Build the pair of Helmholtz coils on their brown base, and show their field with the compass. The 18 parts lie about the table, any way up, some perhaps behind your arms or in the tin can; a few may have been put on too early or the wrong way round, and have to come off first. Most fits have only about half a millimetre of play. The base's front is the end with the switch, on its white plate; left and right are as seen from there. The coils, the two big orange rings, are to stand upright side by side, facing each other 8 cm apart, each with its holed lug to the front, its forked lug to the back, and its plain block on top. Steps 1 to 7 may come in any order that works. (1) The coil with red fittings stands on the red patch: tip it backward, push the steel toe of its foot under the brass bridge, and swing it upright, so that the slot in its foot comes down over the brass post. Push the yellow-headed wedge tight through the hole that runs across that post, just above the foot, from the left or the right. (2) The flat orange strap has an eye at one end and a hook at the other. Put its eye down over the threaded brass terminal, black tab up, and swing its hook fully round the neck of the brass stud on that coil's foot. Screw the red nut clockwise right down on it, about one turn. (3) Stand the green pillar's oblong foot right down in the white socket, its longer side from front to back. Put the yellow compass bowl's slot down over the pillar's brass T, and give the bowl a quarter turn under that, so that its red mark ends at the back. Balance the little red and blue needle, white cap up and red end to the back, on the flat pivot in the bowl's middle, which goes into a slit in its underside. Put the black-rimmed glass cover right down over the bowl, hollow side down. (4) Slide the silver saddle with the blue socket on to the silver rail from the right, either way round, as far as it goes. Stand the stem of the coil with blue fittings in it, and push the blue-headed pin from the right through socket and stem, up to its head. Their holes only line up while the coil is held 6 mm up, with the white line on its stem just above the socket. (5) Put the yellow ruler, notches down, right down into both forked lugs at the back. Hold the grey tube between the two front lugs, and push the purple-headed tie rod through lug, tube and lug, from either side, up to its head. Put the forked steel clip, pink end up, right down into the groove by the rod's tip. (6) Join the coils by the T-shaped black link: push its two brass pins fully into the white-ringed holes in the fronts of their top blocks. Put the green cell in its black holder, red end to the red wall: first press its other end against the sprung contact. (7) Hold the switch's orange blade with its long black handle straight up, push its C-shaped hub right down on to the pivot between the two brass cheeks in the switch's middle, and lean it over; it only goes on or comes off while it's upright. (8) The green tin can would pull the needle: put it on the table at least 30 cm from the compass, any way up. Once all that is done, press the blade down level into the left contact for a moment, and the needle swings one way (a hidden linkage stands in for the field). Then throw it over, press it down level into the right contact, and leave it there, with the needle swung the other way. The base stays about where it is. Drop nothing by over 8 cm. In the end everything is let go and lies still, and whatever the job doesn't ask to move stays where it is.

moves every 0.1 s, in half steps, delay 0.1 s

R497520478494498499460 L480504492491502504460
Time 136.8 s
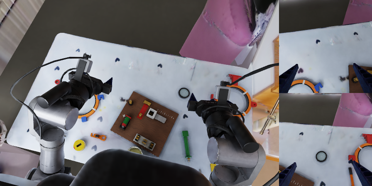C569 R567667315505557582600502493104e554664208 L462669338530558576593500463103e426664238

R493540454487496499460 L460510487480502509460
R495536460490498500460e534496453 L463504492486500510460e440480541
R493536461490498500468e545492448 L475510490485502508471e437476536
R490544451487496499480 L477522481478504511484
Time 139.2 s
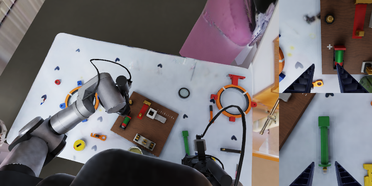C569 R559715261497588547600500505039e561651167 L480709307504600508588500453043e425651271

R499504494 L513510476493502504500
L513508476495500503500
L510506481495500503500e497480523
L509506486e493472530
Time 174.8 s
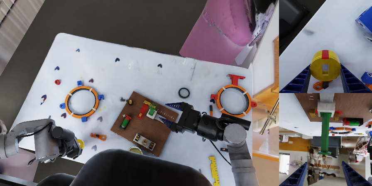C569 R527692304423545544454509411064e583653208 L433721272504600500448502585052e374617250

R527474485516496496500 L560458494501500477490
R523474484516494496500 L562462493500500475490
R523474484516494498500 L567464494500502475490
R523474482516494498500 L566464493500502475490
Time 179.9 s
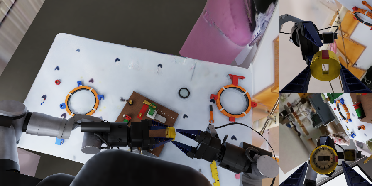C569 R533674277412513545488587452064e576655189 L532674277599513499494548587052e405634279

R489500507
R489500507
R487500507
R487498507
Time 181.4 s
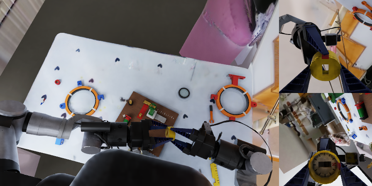C569 R529674278411512545488587452052e575656190 L532674277599513500494548587052e405634279

L500498500500500500511
L500498500502500500509
hold
L499504502
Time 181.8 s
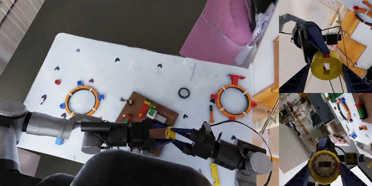C569 R529674278411512545488587452052e575656190 L533673277599512499495548588062e404633279

L499504502
L469500501
L441498502
L426504509504498507467
L428508515507498511467
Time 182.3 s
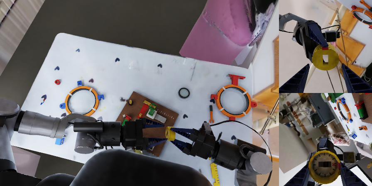C569 R529674278411512545488587452052e575656190 L523672278599514500493547588050e399629278

L453508511506498507479
L457514518509496512500
L447520527514496517500
L440522535515494519500
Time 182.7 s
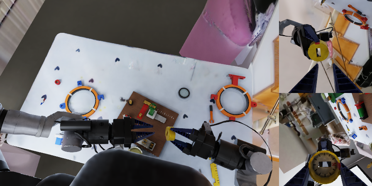C569 R529674278411512545488587452052e575656190 L513675282597522504487540591029e392621277

L442522532515494521500
L438522535515494521500
L440520535515494519500
L440520535515494519500e469474472
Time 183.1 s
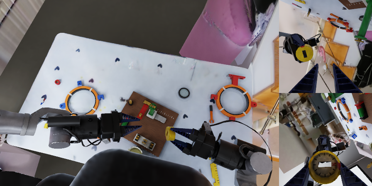C569 R529674278411512545488587452052e575656190 L501679289593535511479527594029e385613273

L438522535515492521500e470476470
L440522535515492519500
L442520532515494519500
L438522535515494521500
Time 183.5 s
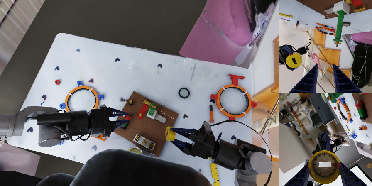C569 R529674278411512545488587452052e575656190 L489683296587545520472513595029e380608268

L438522535515494519500
L436522534513492520500
L432524535511492522500
L434522532509492520500
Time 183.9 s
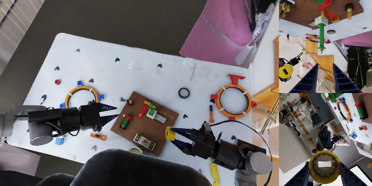C569 R529674278411512545488587452052e575656190 L476687303578555529467499594029e377603265

L460514520505494511500
L456516521505494513500
L441520526506492517500
L427524532505490519500
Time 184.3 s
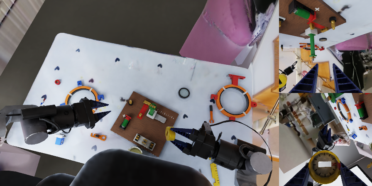C569 R529674278411512545488587452052e575656190 L467690308571561535463491592029e375601261

L455516519503494512500
L455516519501494512500e491500480
L440520523500492516500e488498476
L424524528501488520500
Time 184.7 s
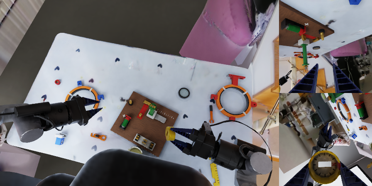C569 R529674278411512545488587452052e575656190 L457693312563567538460486590029e374600258

L453514517501492512500
L454514515498492511500e496494493
L439520519497488515500e497488495
L424524524496486517500
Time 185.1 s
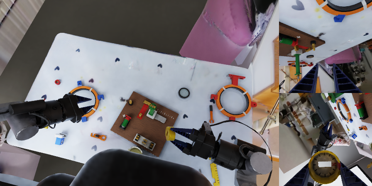C569 R529674278411512545488587452052e575656190 L446696316554573542455483588029e372600254

L452514515496492511500e496498491
L452514514495492512500
L438518515491486513500
L422522519489484515500
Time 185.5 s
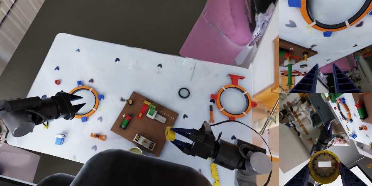C569 R529674278411512545488587452052e575656190 L435700319545579542450483585029e371599253

L452514514494490510500
L451514510492490510500
L437518511486486511500
L426520516485484514500
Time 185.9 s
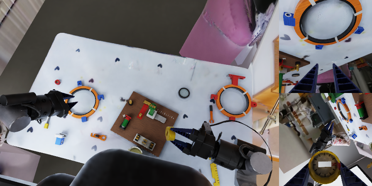C569 R529674278411512545488587452052e575656190 L424703322535585539444486582029e372597254

L425520514482484512500
L425520512480482511500
L435516511484484510500
L435516511484484510500
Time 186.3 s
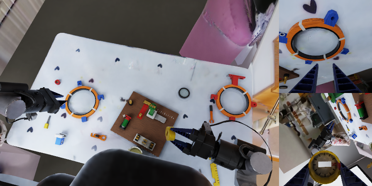C569 R529674278411512545488587452052e575656190 L411706324524592531436491576029e373598256

L429518511482482510500
L437514513486484510500
L437514513486484510500
L430518508482480510500
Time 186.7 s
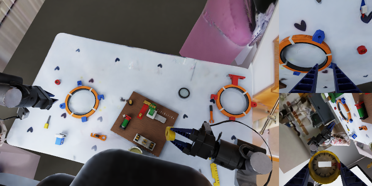C569 R529674278411512545488587452052e575656190 L398710326515596522428496569029e374602258

L436516509484482510500
L437514511483484508500
L429516511480482511500
L434514509484482510500
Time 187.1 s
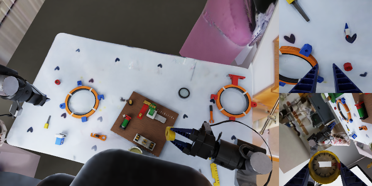C569 R529674278411512545488587452052e575656190 L385713327507599510420499560029e377608263

L437514511484484510500
L428518507482482510500
R496502509501500487490 L452510507489486507500
R494506516500500475490 L478502503497494503500
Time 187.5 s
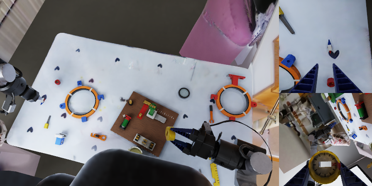C569 R529675279412516545491587452052e576655190 L375716329501600500414500551029e382614269

R489504521501498469490 L494500499
R487506524500498465490 L495500497
R487502524502500465490 L497500497
R487502524502500465490 L497500497
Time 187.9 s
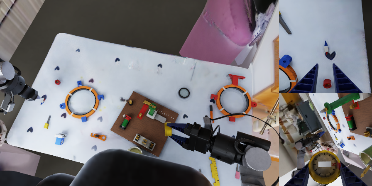C569 R527677284419537545513587451052e580653193 L374716329501600500414501551029e383615270

R487502524501498463490 L495500497
R486498526501498463490 L495500495
R485498524502498465490 L495500495
R485498524502496465490 L495502497
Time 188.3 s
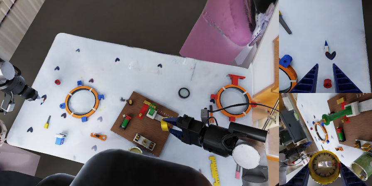C569 R525678290432558545535580451052e585651199 L375716329501600500414501551029e383615270

R487498524501498463490 L495502497
R488496526501498463490 L495502497
R485496522502496465490 L495500497
R487498524501498463490 L495500497
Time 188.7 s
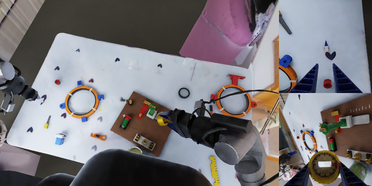C569 R524678295449574545555567451052e588648213 L375716329501600500414501551029e383615270

R485498524499498463490 L495500497
R484496526500496465490 L495500497
R486498526501498463490 L495500497
R488500526501500463490 L497502497
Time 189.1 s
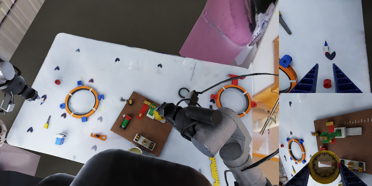C569 R522678300471585545572550451052e585644230 L374716329501600500414500551029e383615270

R485504524499498463490e477458592
R490508525499498463490e476448590
R494514528499498461490
R492518527499500463490
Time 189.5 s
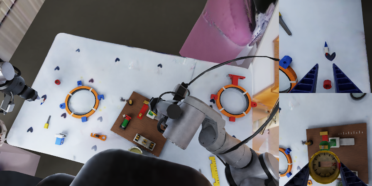C569 R520680305494589544583529452052e578637248 L374716329500600500414500551029e383615269

R491520523500500467490e456458564
R494520518499500471490e467454553
R498516517499500478490
R498512511499500486490
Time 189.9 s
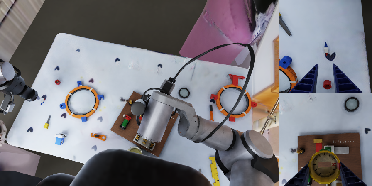C569 R518683309512589544587512452052e570630258 L374716329500600500414500551029e383615269

R500510508499500488490e487468524
R499510506499500488490e488460528
R502508510501500487490
R500510508502500489490
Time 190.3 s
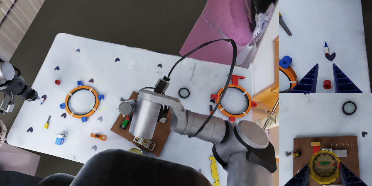C569 R518685311519588544588505452052e566625263 L374716329500600500414500551029e383615269

R499510506500500490490e482472521
R499508506500502492490e485462522
R504500507501500494490
hold
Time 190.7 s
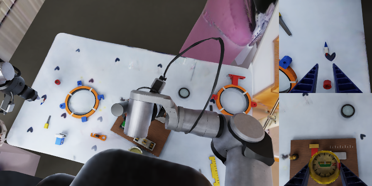C569 R518687312524587544588500452052e563621266 L374716329500600500414500551029e383615269

hold
hold
hold
R500506500
R498510500
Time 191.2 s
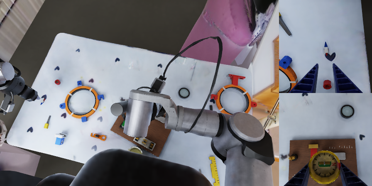C569 R518687312524587544588500452052e563620266 L374716329500600500414500551029e383615269

R498512499
R500514498e500476508
R501516498e500470510
R505510505
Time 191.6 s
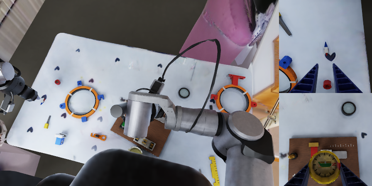C569 R517689312524587544588500452052e563619267 L374716329500600500414500551029e383615269

R502508500
R500508500
R500510500e497484507
R502510500e497480507
